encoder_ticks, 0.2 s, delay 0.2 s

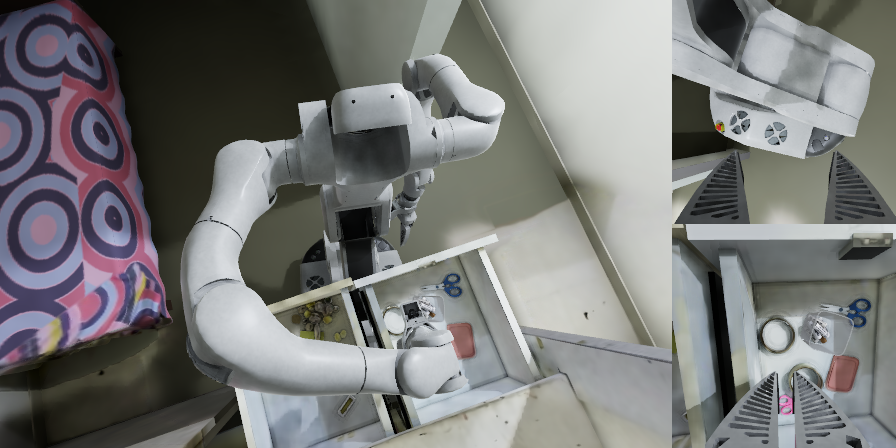R joints 38 -14 -120 -102 16 19 57, 152 80 176, 5 10 -99, -12 99 10, 19. L joints 155 -4 -4 -111 72 -6 -22, -214 184 -268, 37 -15 -92, -90 -31 -31, 119. Base. Camera 20 -102 1055, -23 3 -97, 14 99 0
2479,1888,688,883,2228,2267,2701,19,3806,2006,2006,787,2870,1974,1802,119,0,0,2048

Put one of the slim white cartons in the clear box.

2509,1819,652,868,2282,2197,2727,19,3806,2006,2006,787,2870,1974,1802,119,0,0,2048
